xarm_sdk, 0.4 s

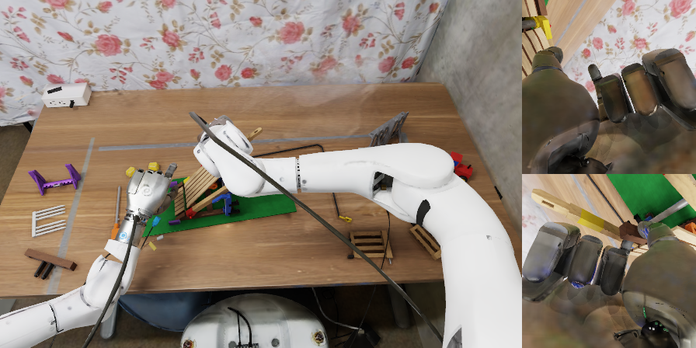R 576 54 165, 7 -32 -95, -99 -14 -2, 9, tips -39 -156 235, -38 -172 236, -19 -147 138, 2 -149 134, 22 -157 126. L 565 198 113, 75 -1 -66, 66 -1 75, 39, tips -75 144 227, -74 193 227, -35 155 127, -17 158 124, 2 165 116. Camera 33 -8 896, 56 -3 -83, -6 -100 0
right.set_servo_cartesian([575.8, 53.8, 164.8, -178.7, -18.8, -82.3])
right.set_gripper_position(81)
right.move_thumb(-38.6, -156.1, 235.0)
right.move_index(-38.3, -172.5, 236.4)
right.move_middle(-18.6, -147.5, 138.3)
right.move_ring(2.3, -149.3, 133.7)
right.move_little(22.3, -156.6, 126.0)
left.set_servo_cartesian([565.3, 198.3, 113.1, 131.4, 0.0, 89.5])
left.set_gripper_position(355)
left.move_thumb(-74.8, 143.7, 226.9)
left.move_index(-73.8, 192.5, 227.1)
left.move_middle(-35.1, 155.0, 127.3)
left.move_ring(-16.7, 158.2, 123.7)
left.move_little(1.6, 164.7, 116.3)

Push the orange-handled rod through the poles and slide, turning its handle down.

right.set_servo_cartesian([576.9, 52.5, 163.9, -178.1, -20.1, -82.4])
right.set_gripper_position(0)
right.move_thumb(-38.7, -155.9, 235.1)
right.move_index(-38.3, -172.4, 236.3)
right.move_ring(2.2, -149.3, 133.6)
right.move_little(22.3, -156.7, 125.9)
left.set_servo_cartesian([565.1, 198.4, 112.8, 131.4, 0.0, 89.6])
left.set_gripper_position(375)
left.move_index(-73.7, 192.4, 227.1)
